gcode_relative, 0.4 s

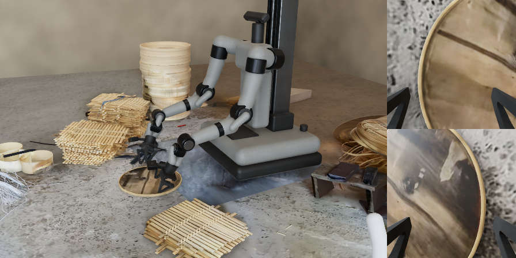R 582 -134 51, 43 43 -80, 14 -90 -41, 89. L 585 120 48, 45 -33 -83, -11 -94 31, 89. Base. Camera 1051 1686 908, -36 -87 -34, -93 38 0

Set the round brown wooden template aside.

T1 G91 G1 X0.5 Y0.9 Z-2.5 A0.2 B0.0 C-0.1 S89.3
T2 G91 G1 X-1.0 Y0.1 Z-4.8 A0.0 B0.2 C0.0 S89.1
